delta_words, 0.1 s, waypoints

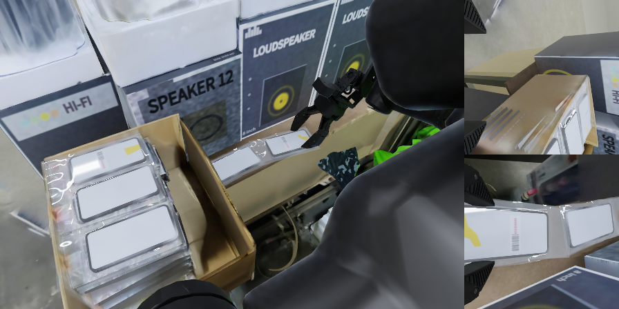R 204 747 660, -56 81 -18, -32 0 95, 75. L -418 525 49, 2 57 82, 100 -4 1, 108. Camera 778, -2 78 62, 100 2 0

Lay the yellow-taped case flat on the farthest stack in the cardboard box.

R right 5 up 72 near 11 tipaway 0 close 40
